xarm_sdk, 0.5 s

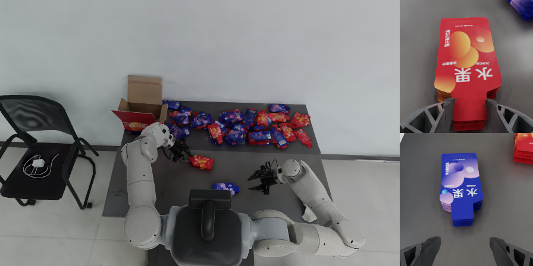R 301 -231 88, -1 68 -73, 100 1 0, 48. L 466 93 40, -21 -65 -73, -95 31 0, 27. Camera -161 28 1243, 56 1 -83, 3 -100 1
right.set_servo_cartesian([301.3, -230.5, 88.1, 179.8, -42.8, 90.9])
right.set_gripper_position(491)
left.set_servo_cartesian([465.6, 92.9, 39.7, -179.9, -42.9, -107.9])
left.set_gripper_position(279)

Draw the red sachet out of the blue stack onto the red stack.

right.set_servo_cartesian([301.5, -230.6, 88.0, 179.7, -42.8, 90.9])
right.set_gripper_position(502)
left.set_servo_cartesian([465.9, 94.0, 41.7, -179.8, -42.9, -108.0])
left.set_gripper_position(500)
